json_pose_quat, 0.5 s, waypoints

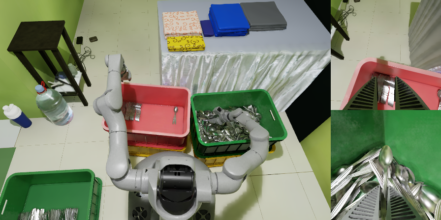R 631 -299 65, 37 39 -84, 80 -59 8, 14. L 749 346 382, 44 7 -89, 16 -99 1, 39. Camera -197 41 1481, 54 1 -84, 3 -100 1
{"right": {"position": [0.631, -0.299, 0.065], "rotation": [0.091, -0.850, -0.445, -0.268], "gripper": 0.014}, "left": {"position": [0.749, 0.346, 0.382], "rotation": [0.015, -0.970, -0.081, -0.230], "gripper": 0.039}}

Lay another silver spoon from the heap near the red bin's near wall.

{"right": {"position": [0.633, -0.303, 0.067], "rotation": [0.088, -0.850, -0.444, -0.269], "gripper": 0.004}}
